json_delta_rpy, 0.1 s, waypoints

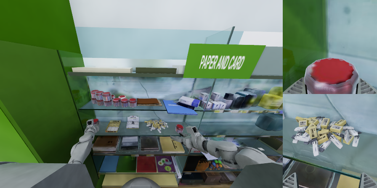R 264 -283 116, 77 28 -57, 34 -94 0, 87. L 439 493 87, 88 36 -31, 38 -93 0, 70. Base. Camera -231 25 675, 93 -1 -35, -1 -100 2

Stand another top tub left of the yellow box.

{"right": {"position": {"x": 0.0, "y": 0.3, "z": 0.2}, "rotation": {"roll": -0.1, "pitch": -0.1, "yaw": 0.0}, "grip": 0.73}, "left": {"position": {"x": 30.0, "y": 4.7, "z": -20.0}, "rotation": {"roll": -0.4, "pitch": 0.2, "yaw": 1.7}, "grip": 0.55}, "base": {"forward": -0.6, "left": 0.4, "turn_left": 0.0}}
